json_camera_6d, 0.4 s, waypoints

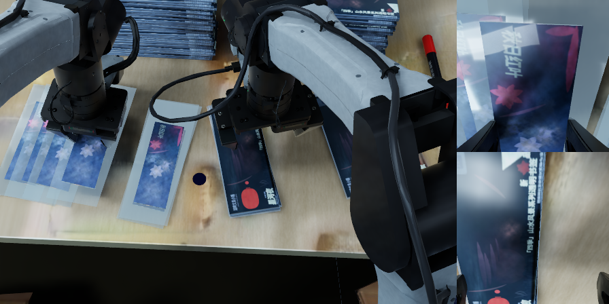R 53 -25 750, 0 46 89, 97 -20 10, 94. L -202 -23 753, -13 48 87, 98 17 5, 47. Camera 714, 5 -46 -89
{"right": {"position": [0.053, -0.025, 0.750], "rotation": [-0.226, -0.867, 0.444, 0.974, -0.201, 0.103], "gripper": 0.094}, "left": {"position": [-0.202, -0.023, 0.753], "rotation": [0.119, -0.859, 0.499, 0.984, 0.168, 0.054], "gripper": 0.047}}

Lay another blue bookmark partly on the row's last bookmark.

{"right": {"position": [0.026, -0.016, 0.762], "rotation": [-0.196, -0.873, 0.446, 0.980, -0.157, 0.123], "gripper": 0.095}, "left": {"position": [-0.220, -0.023, 0.761], "rotation": [0.135, -0.868, 0.478, 0.978, 0.195, 0.076], "gripper": 0.041}}
